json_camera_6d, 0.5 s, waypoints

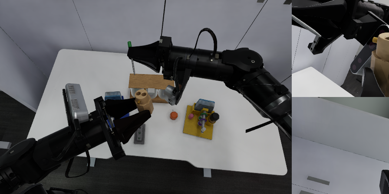R -27 -91 388, -97 -18 17, -13 -20 -97, 2. L -11 23 359, 90 -41 16, 40 62 -67, 30. Camera 858, 0 -42 -91
{"right": {"position": [-0.027, -0.091, 0.388], "rotation": [-0.208, 0.963, -0.169, -0.130, -0.199, -0.971], "gripper": 0.002}, "left": {"position": [-0.011, 0.023, 0.359], "rotation": [-0.182, -0.665, -0.724, 0.404, 0.621, -0.672], "gripper": 0.030}}

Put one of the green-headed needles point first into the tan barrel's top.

{"right": {"position": [-0.001, -0.064, 0.312], "rotation": [-0.222, 0.828, 0.515, -0.197, 0.479, -0.855], "gripper": 0.000}, "left": {"position": [-0.011, 0.023, 0.359], "rotation": [-0.182, -0.665, -0.724, 0.404, 0.621, -0.672], "gripper": 0.000}}
